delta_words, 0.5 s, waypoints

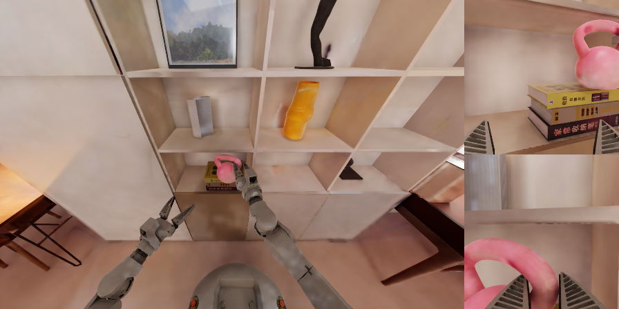R 34 463 552, -24 0 97, 97 0 24, 35. L -259 601 405, 38 0 92, 92 -1 -38, 119. Base. Camera 717, 0 59 81, 100 0 0

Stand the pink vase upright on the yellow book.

R left 9 down 2 away 39 tipaway 0 close 35 L left 1 tipaway 0 open 1 B500500500
